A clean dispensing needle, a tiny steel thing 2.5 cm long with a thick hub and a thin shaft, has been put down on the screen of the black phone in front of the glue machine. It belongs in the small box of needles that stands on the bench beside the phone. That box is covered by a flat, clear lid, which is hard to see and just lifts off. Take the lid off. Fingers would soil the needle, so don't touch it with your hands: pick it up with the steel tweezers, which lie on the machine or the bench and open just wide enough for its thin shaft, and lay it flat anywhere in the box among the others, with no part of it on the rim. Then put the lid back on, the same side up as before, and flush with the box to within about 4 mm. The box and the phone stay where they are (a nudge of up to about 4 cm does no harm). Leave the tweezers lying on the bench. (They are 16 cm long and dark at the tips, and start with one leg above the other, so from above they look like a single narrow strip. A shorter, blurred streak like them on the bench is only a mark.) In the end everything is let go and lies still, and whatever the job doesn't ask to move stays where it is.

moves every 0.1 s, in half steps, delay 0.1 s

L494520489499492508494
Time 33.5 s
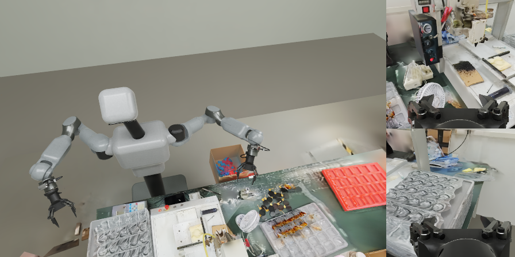C550 R328794334546559434418499442090e302759476 L577796391478558421403497525089e529767508

L485540479497484518494
L470570468494476530483
L463586459492468536486e466532514
L452600474493460538477e444534527
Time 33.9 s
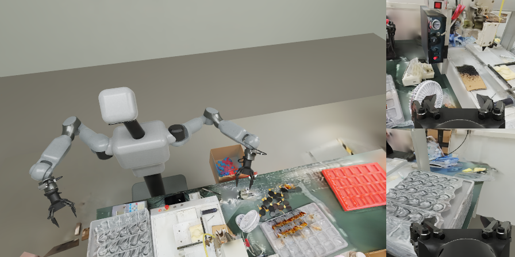C550 R328794334546559434418499442090e302759476 L575805386482551416402483511077e524772509

L447604493497456538483
L442600515498452536477
L439590527498452532484e384536539
L435588542506452528479e383508543
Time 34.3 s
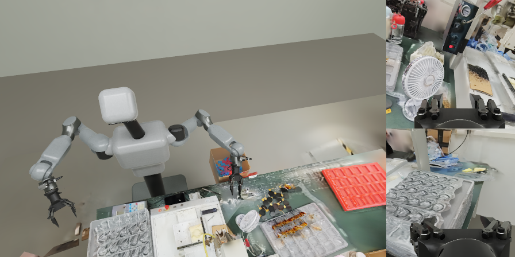C550 R328794334546559434418499442090e302759476 L566827387500546411412458478050e506782515

L431590556515454526486
L426582558523456523484
L426576558527458518490e408482525
L426568549534464512490e441472521
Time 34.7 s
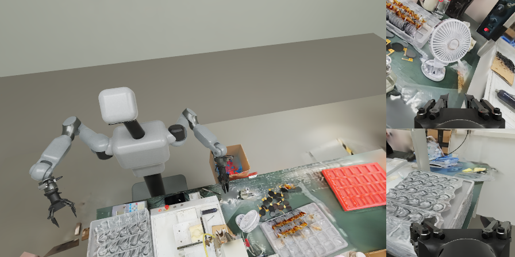C550 R328794334546559434418499442090e302759476 L555846400522560423434451443029e483785521

L421576554546468510494
L420564541549476507500
L422556531550480503500e513536479
L435546521545482501500e542538476
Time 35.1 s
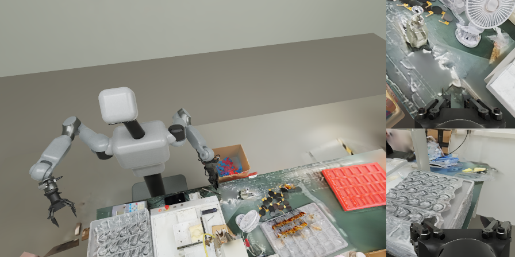C550 R328794334546559434418499442090e302759476 L541862413533583456453474415022e473786521

L439544518542486502500
L454534511529490503500
L465524501518494503500e546524478
L483512504510496502500e545502495
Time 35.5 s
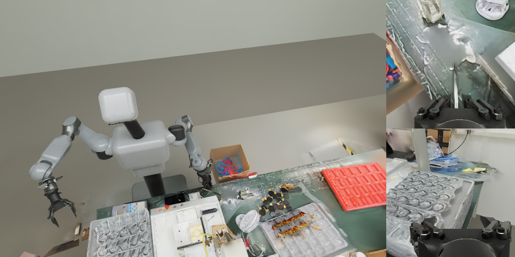C550 R328794334546559434418499442090e302759476 L531870418536592484463498407022e478795515

L496504498
hold
hold
L511516494
L522532489
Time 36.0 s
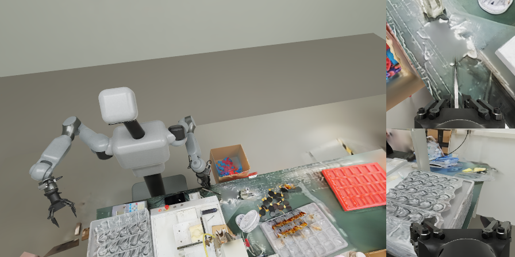C550 R328794334546559434418499442090e302759476 L530871418535593486464500407022e485795514

L523534492e563490494
L518530494e574478498
L513528501
L506530502
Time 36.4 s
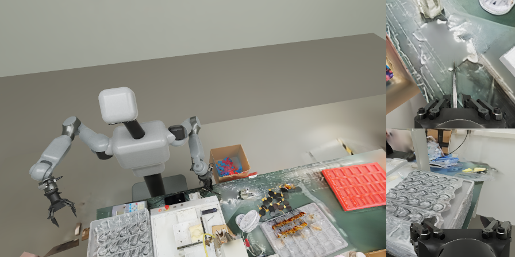C550 R328794334546559434418499442090e302759476 L534877416535592486464500407022e494794513

L504518500e528492496
L503506499e526490500
hold
L498502504
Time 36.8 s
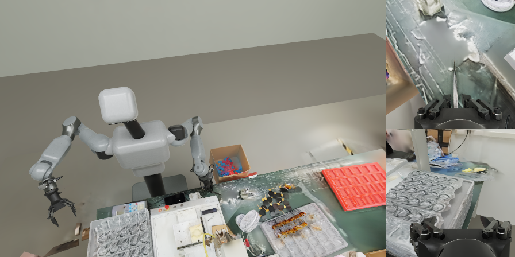C550 R328794334546559434418499442090e302759476 L534880416535593486464500407022e497793512

hold
L499504502
L499508502
L500508500e524490499
L500508500e529488499
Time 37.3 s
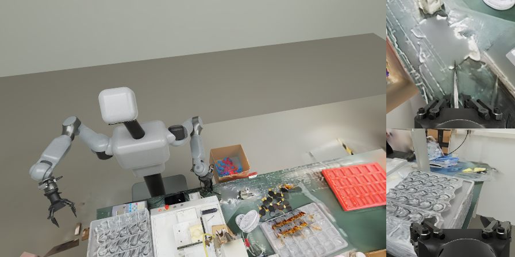C550 R328794334546559434418499442090e302759476 L534881416535593486464500407022e498792513

L502508501
L499508502
L500506500
L500508500
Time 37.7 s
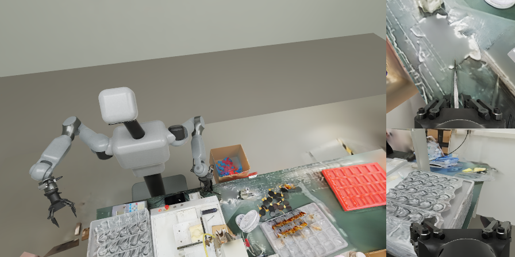C550 R328794334546559434418499442090e302759476 L534882416535593486464500407022e501791512

L500500500
L500500500
hold
hold
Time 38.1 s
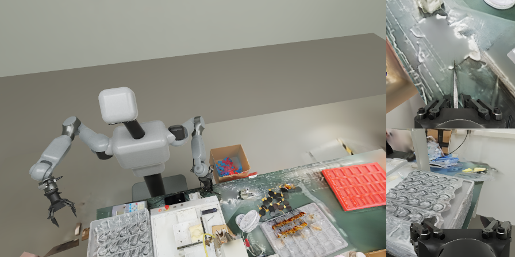C550 R328794334546559434418499442090e302759476 L534882416535593486464500407022e501791512

hold
L500500500500502500485
L500500500501502498485
L502500501501500498490
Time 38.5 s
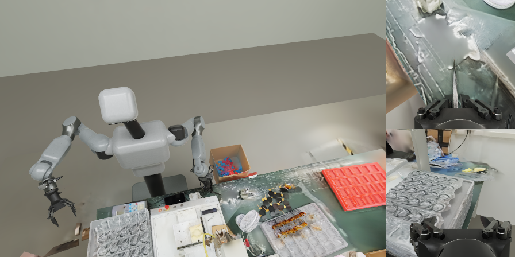C550 R328794334546559434418499442090e302759476 L534882416535593486464500407012e501791512

hold
L501476498
L501452498
L506432490497504501500e533466509
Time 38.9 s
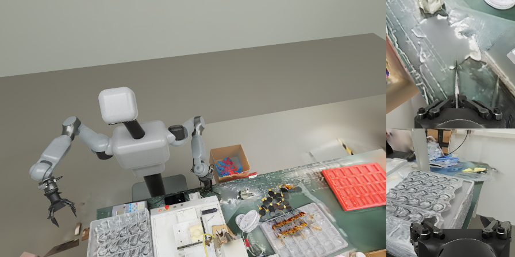C550 R328794334546559434418499442090e302759476 L534880416535593487464501407006e502790512

L511426485497506503500e550456505
L529406473496512505500
L533390462494518508500
L535378447492520508500e586430486
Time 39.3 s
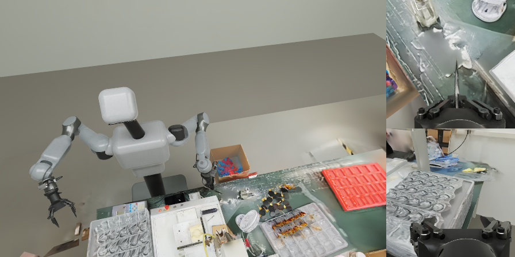C550 R328794334546559434418499442090e302759476 L536864412528594484458497409006e511783513

L521378439492522508500e598418478
L497386428492526503500
L476396421490528502500
L452410411490530504500e590438440
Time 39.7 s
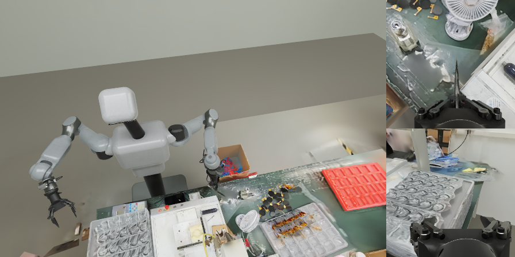C550 R328794334546559434418499442090e302759476 L537841400518595475445489417006e528771506

L445418408490530502500e598422424
L430436413494530500500
L423446410492530499500
L412456410493530497500
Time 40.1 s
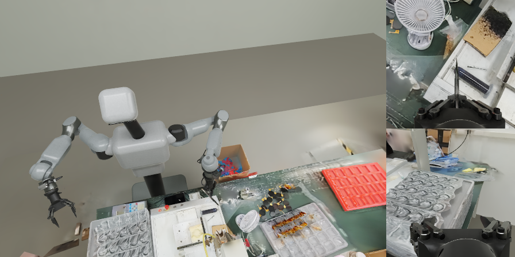C550 R328794334546559434418499442090e302759476 L525826381509594466429482431006e546759490

L408462413494528498500e570422362
L402472417494528498500
L405480415495526496500
L404490419498526495500
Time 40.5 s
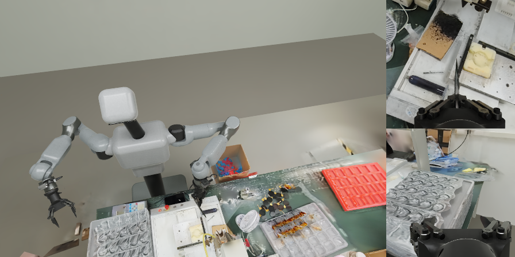C550 R328794334546559434418499442090e302759476 L505819362503592461417480447006e558744461

L404496419496524494500
L401504420497522492500
L398512423499522491500
L397520425499522491500
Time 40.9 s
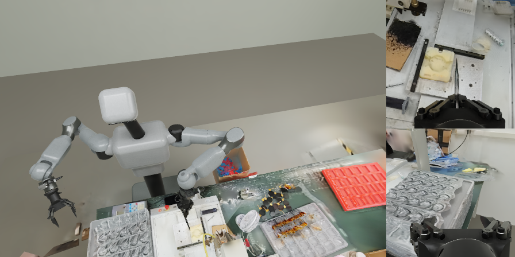C550 R328794334546559434418499442090e302759476 L484818346500591459409483463006e557730426

L396526427499520491500e432500344
L397544436503516488500e419524350
L399558441503512486500
L411568455505508487500
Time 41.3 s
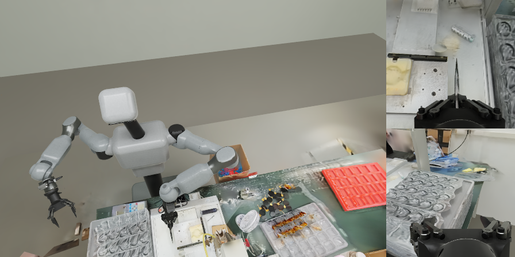C550 R328794334546559434418499442090e302759476 L463825332502591460404491475006e542729394

L424572464506506485500
L452562476505504489500e433554436
L471552486503502493500e462556465
L490546494
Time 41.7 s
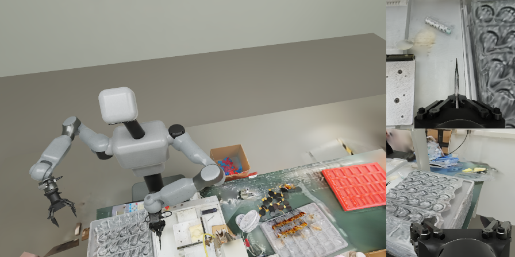C550 R328794334546559434418499442090e302759476 L449838326508592463402500480006e525736375

L494540498
L504524500
L502510501
hold
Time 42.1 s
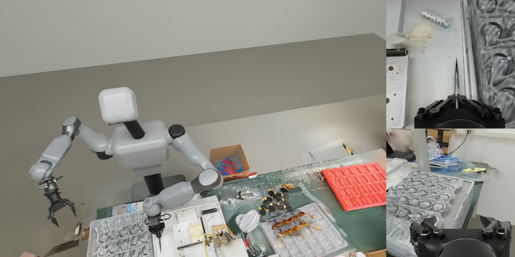C550 R328794334546559434418499442090e302759476 L448844326509593464402501480006e523741373

hold
L501504498
L501506498
L500510500
L500510500
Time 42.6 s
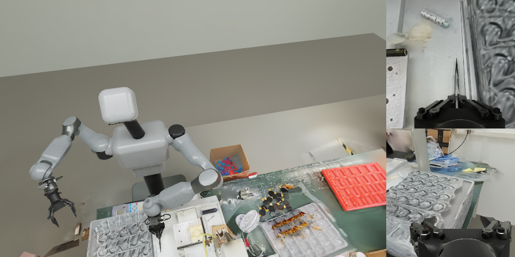C550 R328794334546559434418499442090e302759476 L448845326509593463402501480006e523742373

L500510500
L500508500e504516502
L500508500e504516502
L500500500
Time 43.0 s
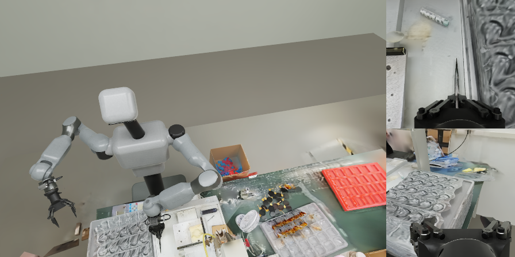C550 R328794334546559434418499442090e302759476 L448846326509592463402501480006e523743373

hold
hold
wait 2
R519504497497490507495 L500500500500498500515
R538508496495478513495 L500500500499498502515
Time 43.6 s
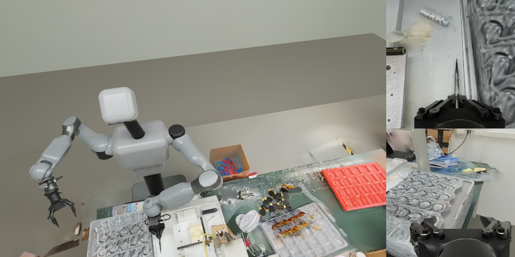C550 R328794334546559434419498441089e302758476 L448846326509593463402501479008e523744373

R571516495493462523489e466454467 L500476500499500502512
R586520492490454530491e456448449 L500450500
R602522494490446535485 L504432510497502507500
R607518492488444534489 L510434524497504514500
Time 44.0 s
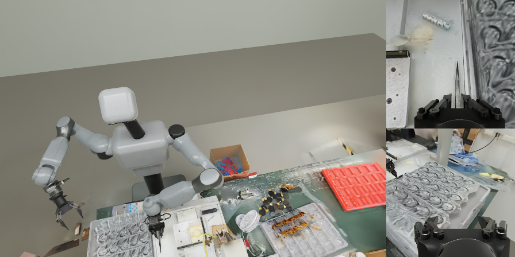C550 R341796332552563442439480423078e296752468 L448840326507593463402499479021e527741377

R614514491488442534484 L528446563494512530510
R616512492487442536489 L538450591489518547510
R619508490487440536484 L555460618491518553516e650528746
R620508491487438536489 L550460625491518553511e609532776
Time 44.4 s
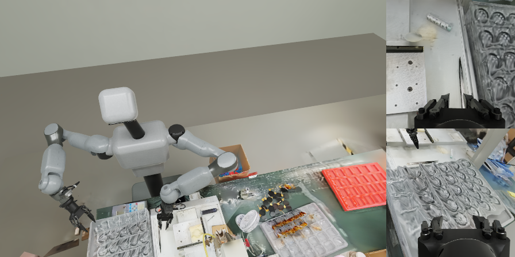C550 R362799330554573457479462410060e286748448 L455829338480589458404473489031e548740404

R623508490487438536484 L554474626491512544516
R624510493486440533489 L557490625489508537511
R624512493486440533484 L554508626490502528517
R623516495487440536489 L558520621491496522512
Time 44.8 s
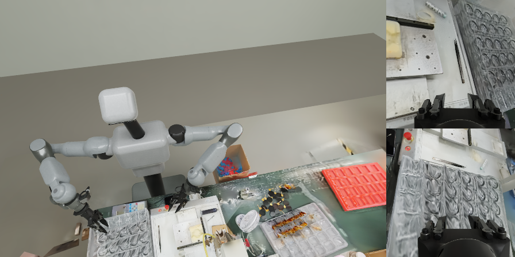C550 R384802328548583471526455415043e283745416 L467825362451574454416445501049e558744459

R622520492486440533485 L553534617491494511518
R624524493486438533490 L558550612494488504512
R622534494486440533489 L550560605495484496517
R622540494486440533494 L553572602497482486512e406474608
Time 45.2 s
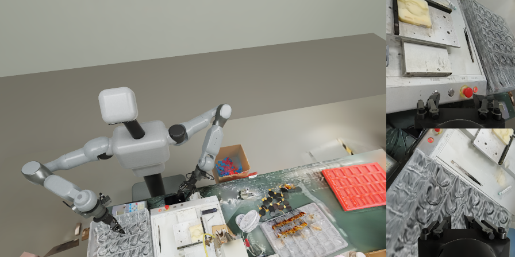C550 R405807326535591479568460439026e294744379 L480832384450567446419441502069e543741497

R618550497486440533500 L550584594501482477514e414490588
R616554496486440533500 L548590578501480472509
R612564496486440535500e659454388 L543598568504480463509
R610572496484442534500e669448405 L542610565513482453506e476538521
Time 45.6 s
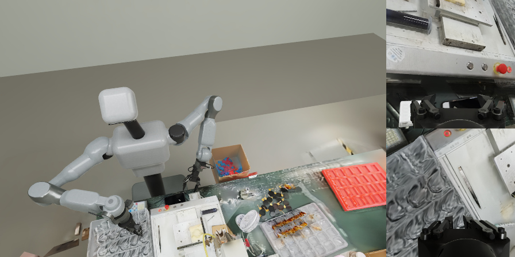C550 R427817324521596481594475476022e319741351 L492850402472575440409459491084e529739512

R596570494483448532500 L527600546516486455500e493574506
R588568497485452531500 L522590526518488457500
R565554499491464522500e621474470 L510564513513496469500
R549542503494474515500e593468484 L504546506509498478500
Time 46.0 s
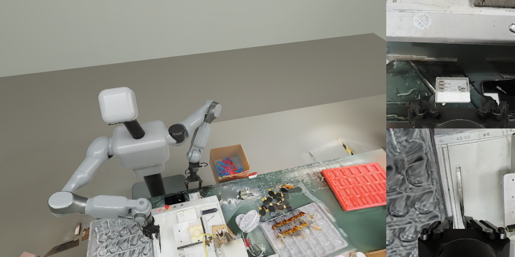C550 R445830323508597476599495512022e347735338 L500869411505585448403493479088e529750512

R521518496494488508500 L502522501505498489500
R508504497497496503500 L496506498
hold
hold
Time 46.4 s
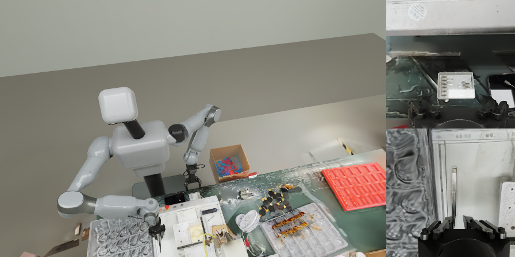C550 R449834323505597474598500521022e357732336 L500874412511586451402500478088e529759511

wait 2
R497518492500504500500 L505510478
R495538487500506500500 L510520459
R493544491 L512526460
R494540498501504503500e516500498 L508528471
R498532499e518496499 L504530484
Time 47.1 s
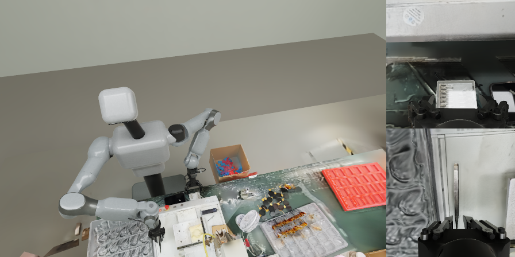C550 R448840320505596474598500517022e358734336 L501877405511586451403500478088e529766508

R500528500 L504528491
R500516500 L501518498
R498508504 L500508500
hold
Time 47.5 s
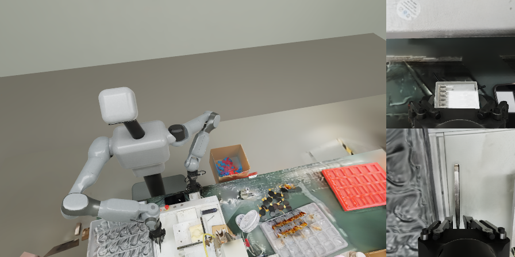C550 R448844320504596474599501517022e360734336 L502882404512586451403500478088e528770507

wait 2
R501504503 L500502500
R501506503 L500504500
R501508503
R500508500
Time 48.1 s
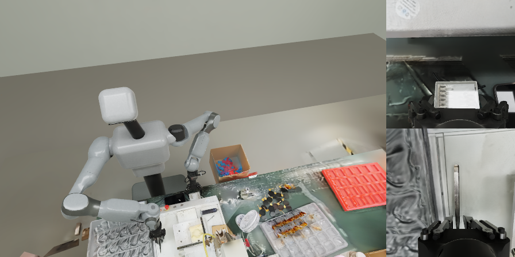C550 R448845320504596474599501517022e360734336 L502882404511586451403500478088e528771507

R501508498
R501508498
R498510499 Le512496492
R500500500
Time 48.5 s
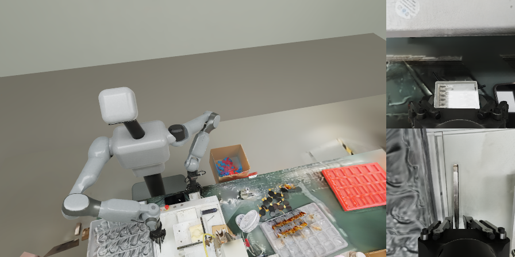C550 R449846320504596474599501517022e361735336 L502882404511586451403500478088e528771507

R500500500 L500500500
R500498500
hold
hold
